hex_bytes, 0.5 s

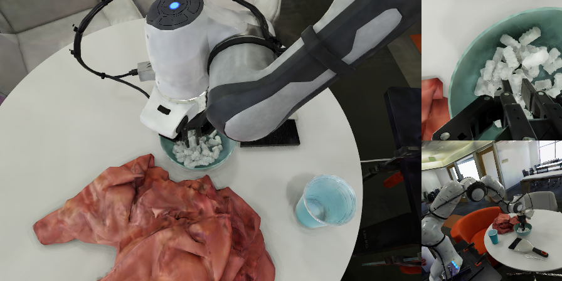R -43 569 285, -1 100 0, 97 1 23, 19. Camera 606, 0 89 45, 100 0 0

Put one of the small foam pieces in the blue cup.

8097FB819800800800CEB
